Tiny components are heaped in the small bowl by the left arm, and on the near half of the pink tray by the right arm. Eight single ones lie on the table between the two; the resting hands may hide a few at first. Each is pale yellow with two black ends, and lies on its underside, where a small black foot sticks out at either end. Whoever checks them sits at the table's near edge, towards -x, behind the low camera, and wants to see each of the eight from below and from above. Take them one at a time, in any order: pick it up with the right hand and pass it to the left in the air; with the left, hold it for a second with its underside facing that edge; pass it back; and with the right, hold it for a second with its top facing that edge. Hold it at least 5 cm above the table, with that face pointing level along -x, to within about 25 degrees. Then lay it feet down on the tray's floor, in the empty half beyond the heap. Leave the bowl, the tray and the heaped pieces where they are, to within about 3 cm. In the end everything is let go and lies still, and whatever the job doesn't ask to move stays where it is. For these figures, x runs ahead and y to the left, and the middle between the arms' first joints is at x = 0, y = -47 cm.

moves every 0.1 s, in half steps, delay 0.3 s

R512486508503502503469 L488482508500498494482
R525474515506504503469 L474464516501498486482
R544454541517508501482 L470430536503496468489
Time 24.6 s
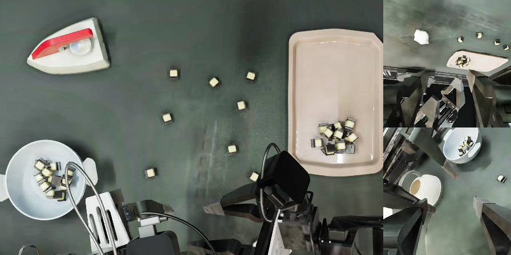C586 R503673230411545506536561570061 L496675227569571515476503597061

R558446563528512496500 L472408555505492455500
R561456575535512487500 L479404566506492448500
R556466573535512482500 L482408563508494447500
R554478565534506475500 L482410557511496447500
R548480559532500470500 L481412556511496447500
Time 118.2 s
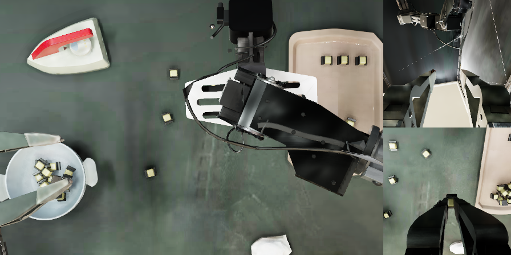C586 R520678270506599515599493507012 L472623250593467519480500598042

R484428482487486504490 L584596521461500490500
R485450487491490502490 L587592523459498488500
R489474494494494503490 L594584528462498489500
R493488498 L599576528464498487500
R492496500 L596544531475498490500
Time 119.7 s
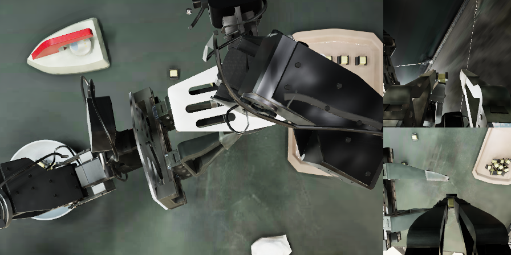C586 R516651263501600499597499524012 L515654263590473535480547586042

L503480497
L503480497
L503480497
L502482496
L500484497
L500486497
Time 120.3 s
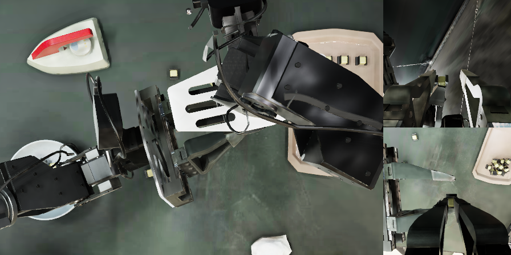C586 R516651263501600499597499524012 L517654264590473535481547586042

L499490499
L497490500
L497492500
L499492501
hold
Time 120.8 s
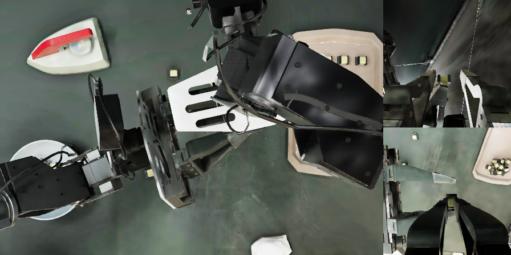C586 R516651263501600499597499524012 L517653263590472534481547586042

hold
hold
L500500500500500500466
L500500500500500500466
L499500501500500500479
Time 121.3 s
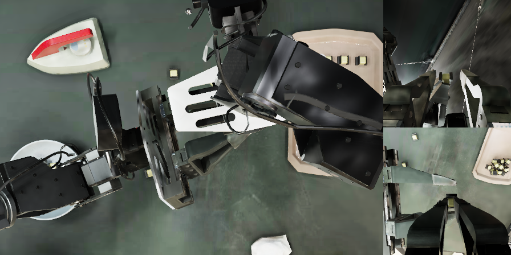C586 R516651263501600499597499524012 L517652263590472534482547587042

L500502503500498500492
L500502503500498500492
L499502501500500500492
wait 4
R500500500501500499519
R499500501501500499519
R499500501500500500514
hold
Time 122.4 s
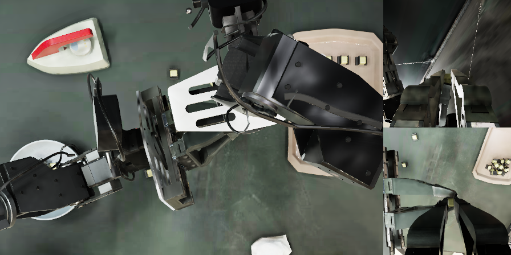C586 R516651263501600499597499523013 L517652263590471534482547587017

hold
hold
hold
L502524490496500501490
L504546480492500500490
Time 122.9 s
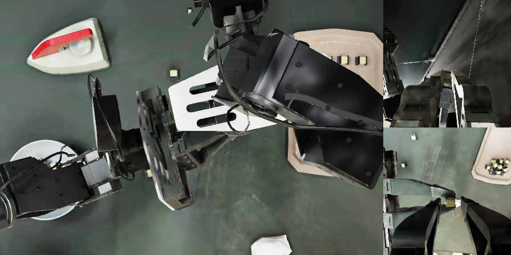C586 R516651263502600500597498523029 L517651263589471534482547587017

L499556479463506498490
L494548479436514496490
L488538487422516495490
L485522492420514495490
L483512494421514494490
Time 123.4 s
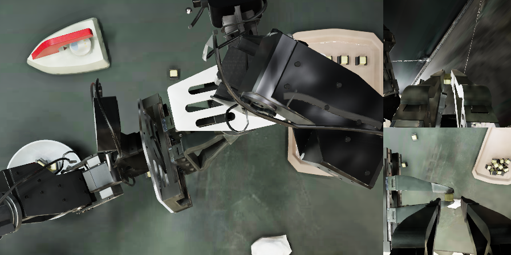C586 R516651263502600499597499523029 L516656262589474537485559579017

L483510496421514494490
L483508499432512494490
L483508505442510496490
L486506502459508497490
L490506501472506499490
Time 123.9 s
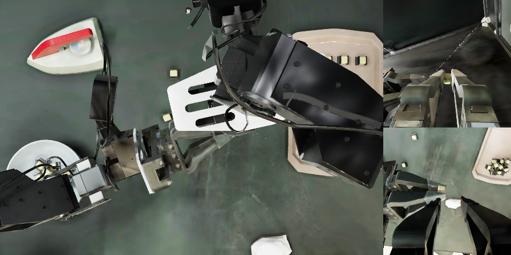C586 R516651263502600499597499523029 L514661260593493537496596528017

L494504500484504501490
L496502501
L496500501
L496498501
L496498501
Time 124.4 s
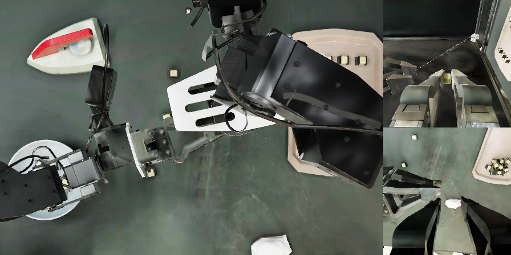C586 R516651263502600499597499523029 L512662260594501533499600500017

hold
hold
hold
hold
hold
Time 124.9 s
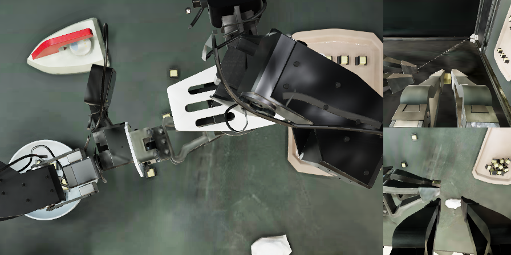C586 R516651263502600499597499523029 L512662260594501533499600500017

hold
hold
hold
hold
hold
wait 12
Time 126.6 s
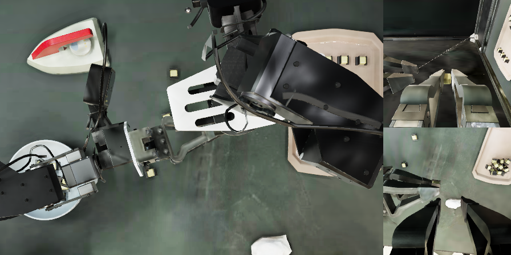C586 R515651263502600499597499523029 L511662260594501533499600500017

hold
hold
hold
hold
L501500501520498501490
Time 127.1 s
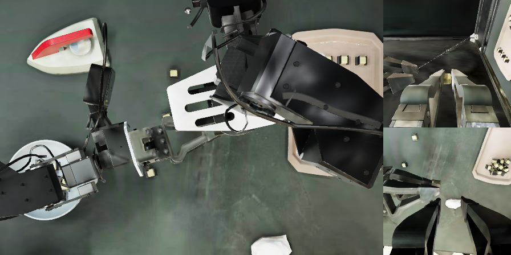C586 R515651263502600499597499523029 L511662260594501533499600500017

L503498506538496503490
L505500509558496507490
L508510509568496508490
L509510510573496509490
L509506513576494509490
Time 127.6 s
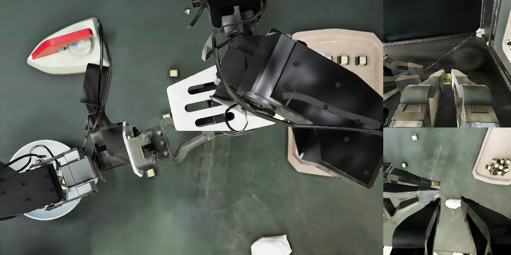C586 R515651263502600499597499523029 L511660261594496534498598517017

L511504515576494509490
L511502515576496506490
L511504515576496506490
L509502513578496507490
L511504512576496509490
